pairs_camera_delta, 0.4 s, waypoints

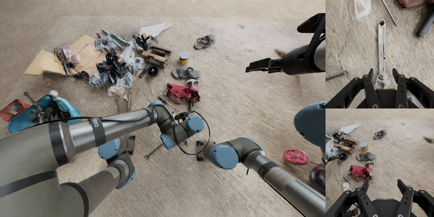R 399 -160 383, 6 -20 98, 100 6 -5, 87. L 143 160 670, 3 30 95, 94 -34 8, 62. Camera 760, -3 -30 -95

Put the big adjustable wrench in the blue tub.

L: position x=+3 y=+16 z=+44 rotation rx=-0.1 ry=+0.0 rz=+0.1 grip=+1
